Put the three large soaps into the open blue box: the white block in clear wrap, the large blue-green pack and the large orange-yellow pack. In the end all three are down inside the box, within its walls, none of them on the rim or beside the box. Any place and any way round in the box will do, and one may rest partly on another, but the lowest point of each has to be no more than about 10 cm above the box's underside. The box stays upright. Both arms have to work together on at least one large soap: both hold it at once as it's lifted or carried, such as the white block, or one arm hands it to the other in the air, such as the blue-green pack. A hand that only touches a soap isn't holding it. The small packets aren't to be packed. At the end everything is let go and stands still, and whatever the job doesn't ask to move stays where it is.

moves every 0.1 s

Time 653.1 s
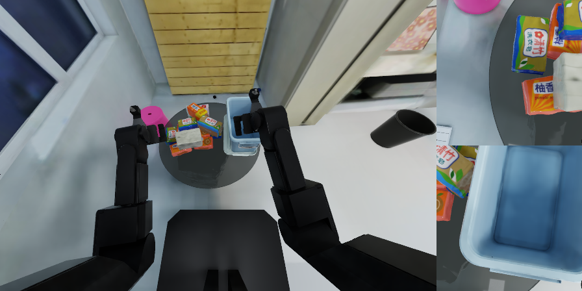C559 R529610339488584553597500522099e567607251 L428622332484582554596501528099e437608232

B521499499
B521499499
B521498498
B521498498
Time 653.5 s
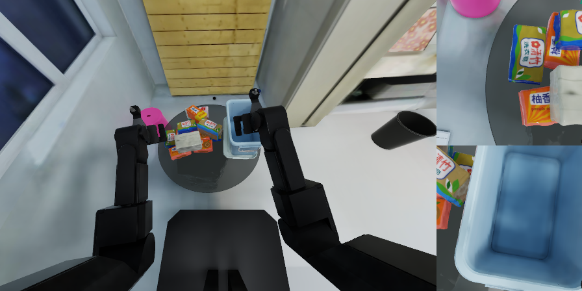C559 R529610339488584553597500522099e567607251 L428622332484582554596501528099e437608232

B521498498
B521499499
B521499499
B520499499
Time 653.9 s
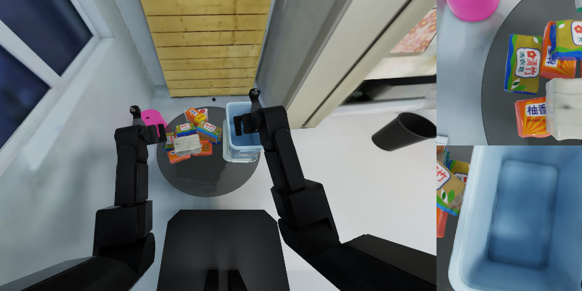C559 R529610339488584553597500522099e567607251 L428622332484582554596501528099e437608232

B520499499
B520498499
B520498499
B521498498
